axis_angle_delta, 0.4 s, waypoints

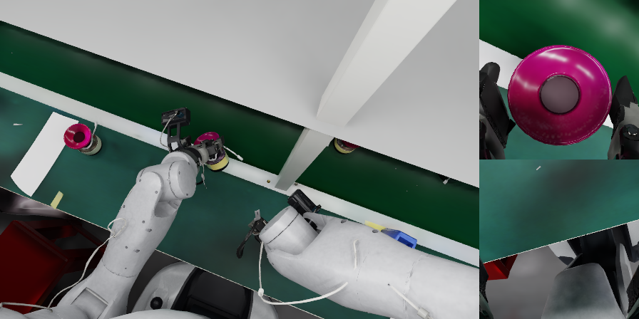R 275 -67 151, -1 8 -100, -42 -91 -6, 120. L 464 178 126, 65 0 -76, 42 -84 35, 81. Camera 245 -1 919, 25 10 -96, 36 -93 0

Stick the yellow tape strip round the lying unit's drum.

right rotation: 0.12 0.44 -0.89 0.1; gripper: 12.1
left position: 10.5 1.8 -0.1; rotation: 0.77 -0.59 -0.22 22.9; gripper: 4.1
